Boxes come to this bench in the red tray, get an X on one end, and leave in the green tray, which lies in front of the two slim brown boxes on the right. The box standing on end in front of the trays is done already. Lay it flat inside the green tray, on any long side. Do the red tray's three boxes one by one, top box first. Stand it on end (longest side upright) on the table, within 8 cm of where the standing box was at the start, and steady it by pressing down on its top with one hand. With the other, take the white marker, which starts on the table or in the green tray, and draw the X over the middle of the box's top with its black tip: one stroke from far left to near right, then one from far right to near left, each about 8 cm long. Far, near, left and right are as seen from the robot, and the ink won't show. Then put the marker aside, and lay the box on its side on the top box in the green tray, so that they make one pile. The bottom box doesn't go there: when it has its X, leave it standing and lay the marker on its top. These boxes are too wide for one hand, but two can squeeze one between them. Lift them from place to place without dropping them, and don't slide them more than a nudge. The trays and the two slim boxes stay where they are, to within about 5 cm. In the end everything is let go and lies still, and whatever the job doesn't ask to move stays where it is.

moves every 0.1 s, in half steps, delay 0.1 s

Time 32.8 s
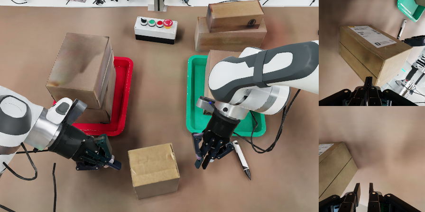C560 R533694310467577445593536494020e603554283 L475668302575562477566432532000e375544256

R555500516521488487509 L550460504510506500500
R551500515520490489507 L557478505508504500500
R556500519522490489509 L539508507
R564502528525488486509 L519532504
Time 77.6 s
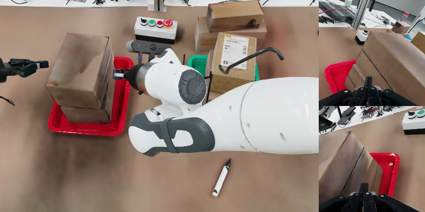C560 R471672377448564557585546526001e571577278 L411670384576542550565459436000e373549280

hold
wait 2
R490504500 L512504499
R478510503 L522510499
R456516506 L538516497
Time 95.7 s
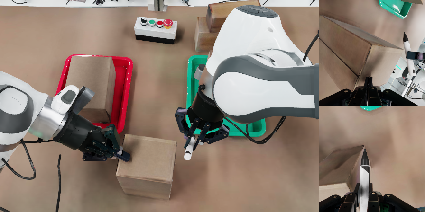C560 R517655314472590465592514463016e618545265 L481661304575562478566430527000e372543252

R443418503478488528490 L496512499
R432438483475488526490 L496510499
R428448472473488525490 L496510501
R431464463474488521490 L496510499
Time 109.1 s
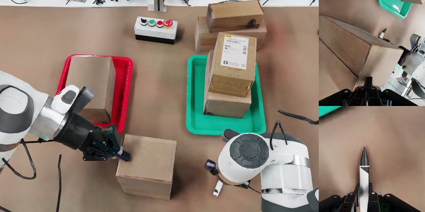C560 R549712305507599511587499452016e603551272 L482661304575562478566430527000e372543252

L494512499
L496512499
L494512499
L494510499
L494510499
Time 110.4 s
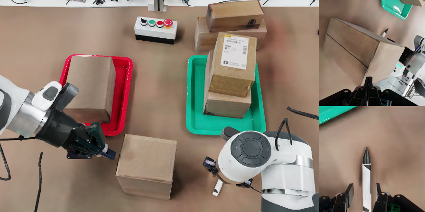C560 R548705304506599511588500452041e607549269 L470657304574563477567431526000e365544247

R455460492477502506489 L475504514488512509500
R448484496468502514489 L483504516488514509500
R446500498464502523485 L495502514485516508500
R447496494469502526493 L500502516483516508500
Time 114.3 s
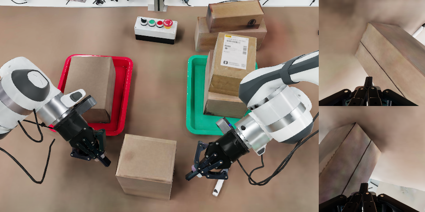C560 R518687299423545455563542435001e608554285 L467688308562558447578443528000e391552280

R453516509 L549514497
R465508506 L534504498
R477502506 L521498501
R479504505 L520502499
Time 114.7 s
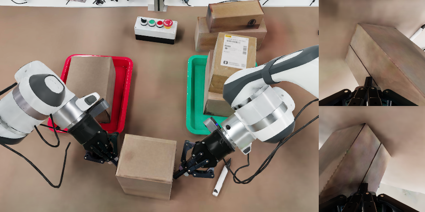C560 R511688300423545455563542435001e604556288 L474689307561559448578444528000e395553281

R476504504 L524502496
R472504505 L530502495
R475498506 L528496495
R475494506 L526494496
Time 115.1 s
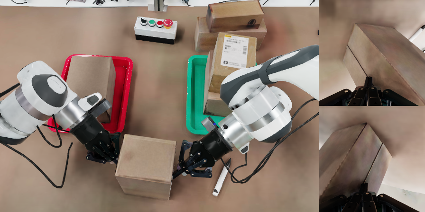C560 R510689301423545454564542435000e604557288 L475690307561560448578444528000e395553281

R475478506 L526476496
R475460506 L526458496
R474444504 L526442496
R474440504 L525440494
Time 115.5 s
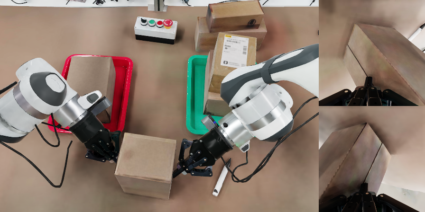C560 R510684301424546454564542435000e605555285 L475685307561561448579445528000e393552279

R474462504 L525462494
R475482506 L525480494
R475492506 L525490494
R475490506 L526490496
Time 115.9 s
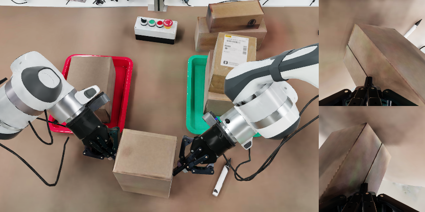C560 R510681300424546454564541435000e608552282 L475681307560560448579445528000e391550276

R475490508 L526490496
R475490508 L528490495
R475490508 L528490495
R475490508 L528488495
R483474516509502502500 L534474504507500494500
R490458525518502500500 L540458513515500492500
R500432535530502497500 L551434523527500492500
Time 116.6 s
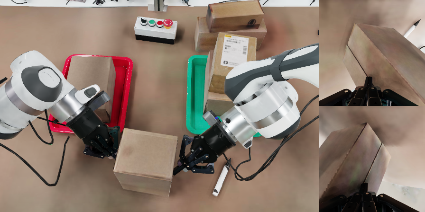C560 R511680302424548456564544437000e609551280 L476680308561562450578443525000e390550275

R503422536534502496500 L553424524533500490500
R505420538536502496500 L554422526537500491500
R504422536536502497500 L553426524535500490500
R505422538536502497500 L556428526535500490500
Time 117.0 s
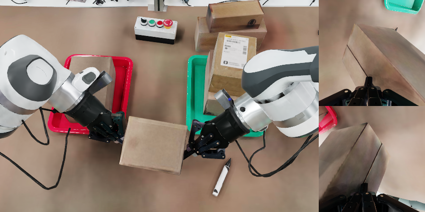C560 R517665310427563472567557453000e621545262 L482665317564570470575434507000e382545264

R507422537536502496500 L556428528535502490500
R509424539536502496500 L559430531537502491500
R512426540536502496500 L559432531535502492500
R514430542536502497500 L562436535535502490500
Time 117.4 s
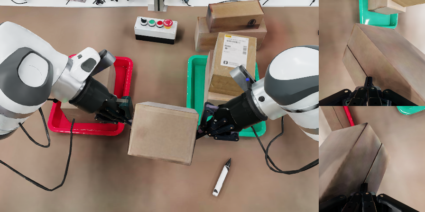C560 R523654318430571490569564467000e630543249 L488654325567573487572432489000e378544259

R515432546536500497500 L565438538535502490500
R520438551534500498500 L570444543535502490500
R525442552534500496500 L574448544535502490500
R524450550532500496500 L574458544531502491500
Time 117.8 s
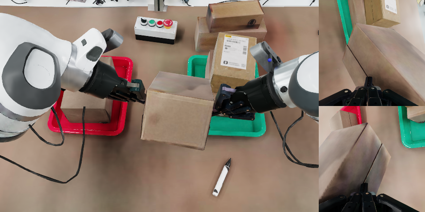C560 R532642330433574513572568486000e637545238 L498642337571570509569435468000e380544258

R521456546528498497500 L569464541527502492500
R513466536522498499500 L561472531519504493500
R514470540520498499500 L562476535519504493500
R518474543522498499500 L567478538521504493500
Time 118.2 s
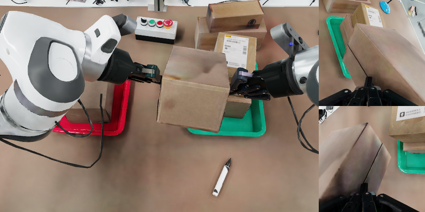C560 R540637340436572527575566499000e639546234 L506636347573565520567440456000e387546263

R524474548522498499500 L572480544523502492500
R524482548518498500500 L572486544519504493500
R522484548518498500500 L570490545517504492500
R522488550518496500500 L571492547517504492500
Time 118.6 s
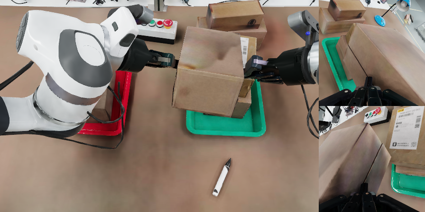C560 R549635350439570537577564507000e640546235 L514635357574560529565445448000e394549268

R505490532513496501500 L552494529513502493500
R505494532509496502500 L552496529511504495500
R509498539513496501500e488494528 L557498534513504495500
R524502556515498501500 L572502551515504494500
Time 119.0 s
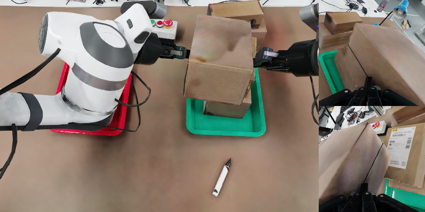C560 R557635360440566545578561515000e640545239 L523635367576555536564450441000e402554275

R508502535509498502500 L555504532509502494500
R504498532509496502500 L552500529509504494500
R509498539513496501500 L555498534511504495500
R524506556513496501500 L571506549513504495500
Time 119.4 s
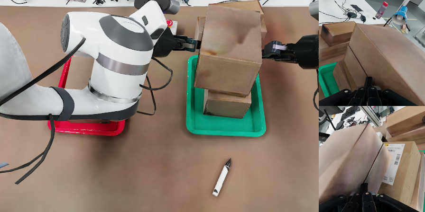C560 R564637367441563550579558519000e638544243 L529636374576551539563454438000e409560280

R507506537507496502500 L555506532509502496500
R504504534509496502500 L550504529509502494500
R506506535513496501500 L552502529511504493500
R515514544511496502500 L560510537511504493500
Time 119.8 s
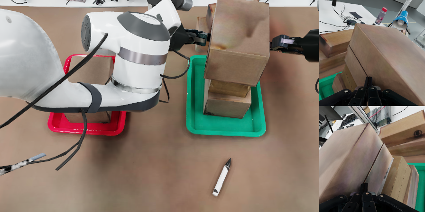C560 R572639377442560556580555524000e636543250 L537639384577547544563458434000e417569285

R504512536507496502500 L550510529509504496500
R490510517505496503500 L535508510505504497500
R481516505 L526514498503504495500
R480522503 L523520494501504496500
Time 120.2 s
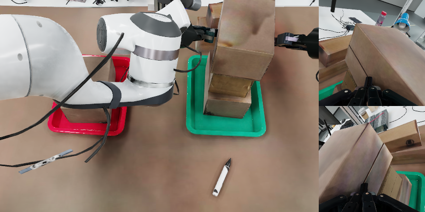C560 R576643382443558558580554526000e634543254 L541643390577545545563461433000e422575289

R481516505 L526512496501504496500
R479508505 L524504496501504496500
R478508501 L521506493501504496500
R477510499 L520506491501504496500
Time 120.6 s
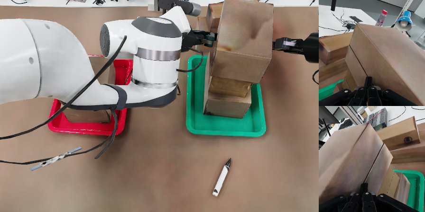C560 R577647383443558558580554526000e633543257 L542647390577544546563461433000e423577289

R477510499 L520506491501504496500
R477508499 L520506491
R477502499 L520502491501504496500
R477500499 L520498491
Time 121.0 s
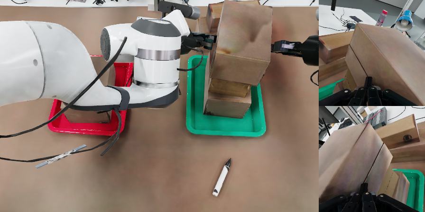C560 R577649383442558558580554526000e632543259 L542649390577544546562461433000e424578289

R477498499 L520496489
R477498499 L520498489
R477498499 L520498489
R477498499 L520498489
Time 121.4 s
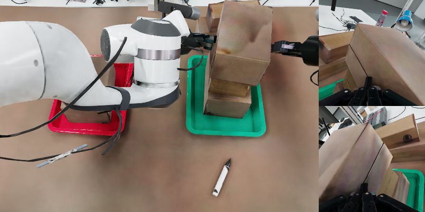C560 R577649383442558558580554526000e632543259 L542649390577544546562461433000e424578289

R477498499 L520498491
R477498499 L520498491
R495498497 L506498492
R515498492 L491498496
R533476484 L468500497498504499500
R548458478 L448504504496502501500
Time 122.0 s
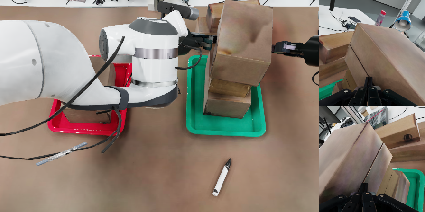C560 R580649382441557557579555527000e634543256 L540649390578543545561460432000e422576289

R534458479502500501500 L458502506
R510458481 L464506503494502499500
R492448485 L461510499492500502500
R488426484500500502500 L447510502490500502500
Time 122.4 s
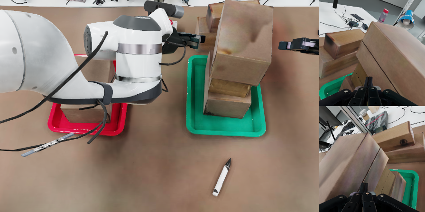C560 R584638378440556558579555528000e639544246 L531651391578546543562458434000e418571289

R494454485 L466504502
R494466483 L468510497492502500500
R486452483496500501500 L460514495488500501500
R478426478 L444516497486500501500
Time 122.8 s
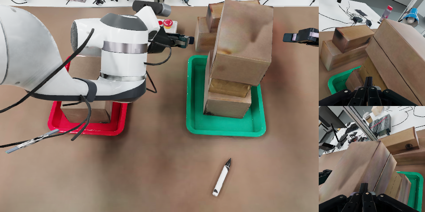C560 R581627375440555558578557528000e643545237 L522653391577549541563454438000e414568289

R490456482 L463506499492500500500
R479478480496502501500 L466510496492500502500
R461474474494502501500 L460514495490500502500
R447454465494500501500 L440514498488500503500
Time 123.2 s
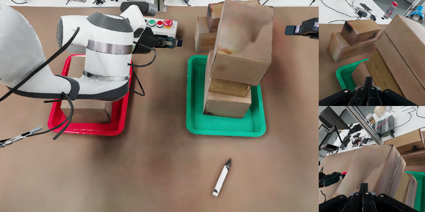C560 R576619370439555557577558526000e644547230 L514655391576553538564450442000e409564289

R447478465492502500500 L440512500490500500500
R444508470488502501500 L446512497490500500500
R436522472488502501500 L449514494490500500500
R458508487494502501500 L467506498
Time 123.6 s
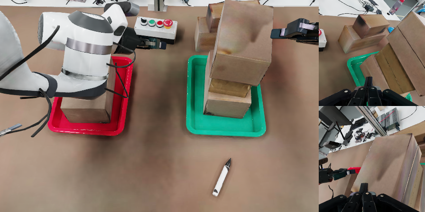C560 R564617363439559553577560521000e642548226 L502658391575556535565447446000e404561288

R460514489494502501500 L465506498496502501500
R453528484492502500500 L460510495496500501500
R435538477490502500500 L441514496492500502500
R458520489494502501500 L462504497
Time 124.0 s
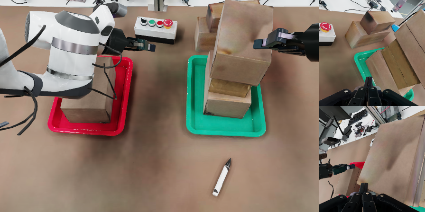C560 R556622360439561551577561518000e640547229 L495660390574558534566446448000e401559287

R463520490494500501500 L467504498
R454528488492500502500 L460510495498500499500
R435540478490502500500 L441512496496500499500
R459524491494504499500 L461502499
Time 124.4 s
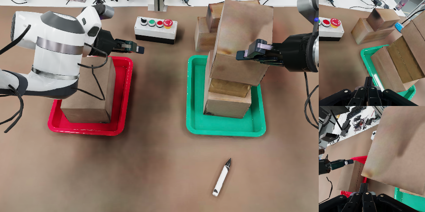C560 R545629356439564547577563513000e637545235 L484662390574559532566444450000e397557286

R463520490494502501500 L467504498
R455528484492500502500 L462508495
R435542478490500500500 L441510496
R457524492494502499500 L460500497
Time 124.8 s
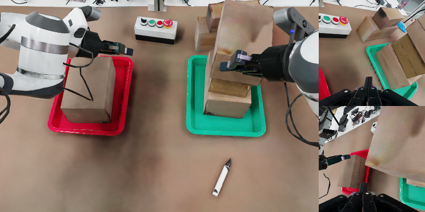C560 R538634352439566544576564510000e633544240 L477663390574559532566444450000e394555285

R461520491494502501500 L466504496
R455526484492502502500 L462508495
R437542476490502500500 L442508497
R459526491 L460502497
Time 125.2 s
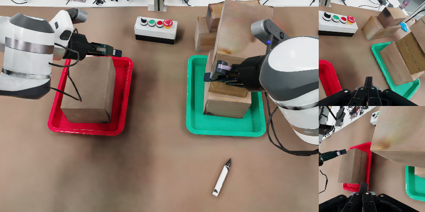C560 R527641348440569541576564504000e627544248 L467664389574559532566444450000e390553284

R461522491494502501500 L466504496
R453526484492500502500 L460508495
R435540478490500500500 L442508497
R459526493 L462502497
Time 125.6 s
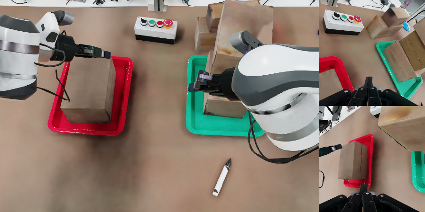C560 R518647345440571537576565500000e621544255 L457666389574559532566444450000e387552283

R461522493494502501500 L468502495
R453528484492502502500 L460506495
R435542478490502500500 L439508496
R457526492 L462502497
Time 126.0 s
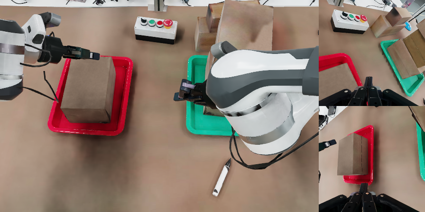C560 R510652342439572534576565496000e615545261 L450667388574559532566444450000e385551282

R460524497498500500500 L468504495
R454530497496498501500 L462508495500500498500
R437548496 L439512496
R460532505498500500500 L462504497
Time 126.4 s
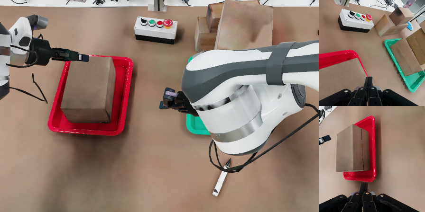C560 R499661340439573531576565494000e607549269 L440669388575558532566443450000e382550282

R463528509 L468506495
R457532517502498501500 L464512494
R443554518 L443518495502500500500
R462538515500498500500 L464508496
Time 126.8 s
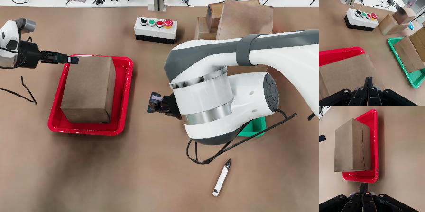C560 R491668342439573530576565495000e598554275 L431671387575558533566443450000e380550282

R471526525504496501500 L470512495
R469530534508494500500 L464518494500498500500
R456552541508494500500 L445526495
R467540526506496499500 L466514496
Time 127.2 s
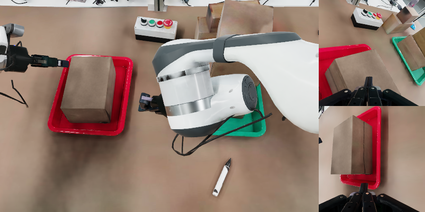C560 R486674347438572531575566499000e590560278 L425674386574558534566444451000e378550283

R477526534508496500500 L477520497502500500500
R478524546513492501500 L474532494502498501500
R470546556515492501500 L459544493502496501500
R480538538508496500500 L474526496
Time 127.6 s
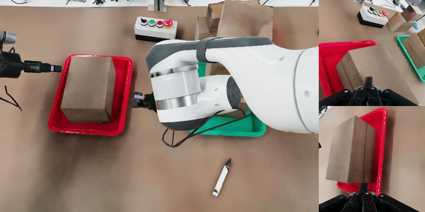C560 R480683356436569533575565509000e582567281 L417681384573558535568445451000e377551286

R482524535510496500500 L483524498501498498500
R480522544514492499500 L483534496502496500500
R476542563516490498500 L475550492502494500500
R483536541510494500500 L485528497
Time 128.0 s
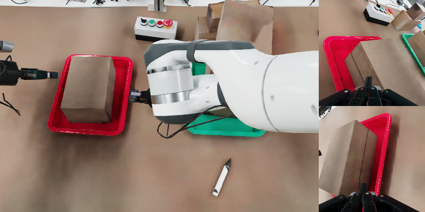C560 R476689365435567535575564518000e576574283 L413688383572558538569445453000e378553290

R486520534510496500500 L491520498504498499500
R485514532510494500500 L492522500
R483526539510494500500 L489530496502496500500
R488530534508494498500 L492524500
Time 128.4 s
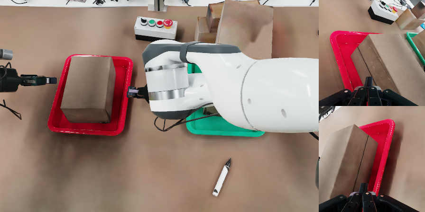C560 R474694372433565537574562525000e572581285 L411693382572558539570445454000e378555293

R488514526508496498500 L494514501
R491504514 L498508500
R495508512504498499500 L496510501502498500500
R495510512 L499510502
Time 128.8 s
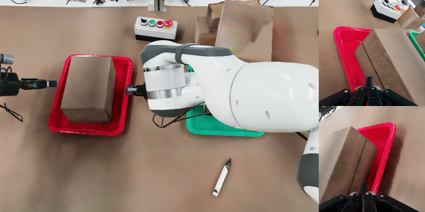C560 R473696375433564538574561528000e569586287 L410695382571557540570445454000e379557295

R491510514504498501500 L498514499
R493510514 L498514500
R493510514504498499500 L499510502502498500500
R493508512504496499500 L499512502
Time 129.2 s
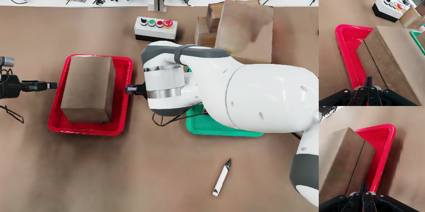C560 R472698377433563538574561530000e568588288 L410697381571558541571446454000e379557296

R494506508 L500508500
R499504504 L500504500
hold
hold
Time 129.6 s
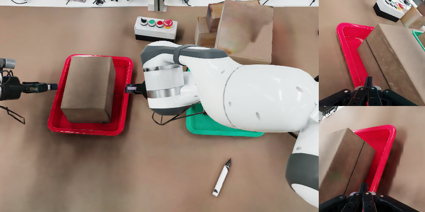C560 R472699379432563538573560531000e568589289 L410698381570558542571446455000e380558297

hold
hold
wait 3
R488504501 L510506500
R476510502 L520510499
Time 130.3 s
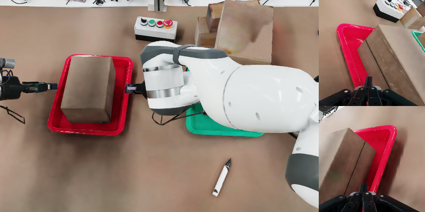C560 R471699379432563538573560532000e568590289 L410698381571557542571446455000e380558297

R457516502 L541516498
R449518502 L549516499
R454510505 L543512500
R466504506 L531506499
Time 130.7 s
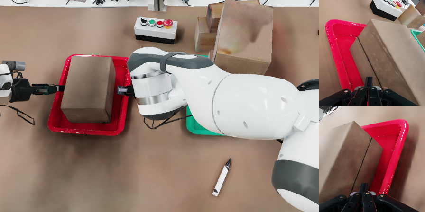C560 R461702379432563538573560532000e565597289 L419701381571557542570446454000e383560299

R477498506 L521500501
R480498503 L520500499
R482500502 L522500499
R475500500 L528500495
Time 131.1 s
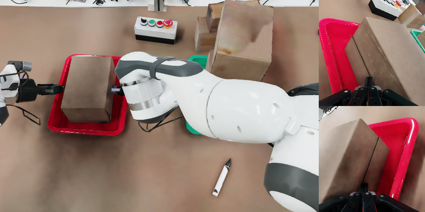C560 R458702379433563539574559531000e563602290 L421701381570557543572446455000e384560299

R477496499 L527496493
R479492497 L529492491
R480476494499496504500 L531478491
R480462494499496504500 L531464491
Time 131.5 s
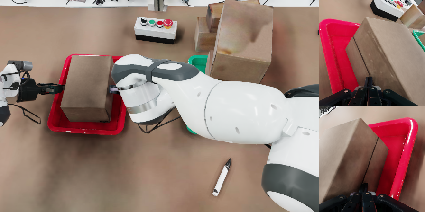C560 R458702380434564539575558531000e563602290 L421701382569558544573447456000e384559298

R482436492 L530442489
R481422488 L530428487
R479430489 L530436487
R479448489499496504500 L528454487
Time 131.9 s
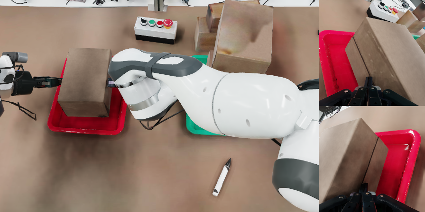C560 R458692381434564540575558531000e565597290 L421690382569558544573447456000e382555291

R479474489 L530482487
R481484490 L530490489
R479488491 L528494489
R479486491 L528494489
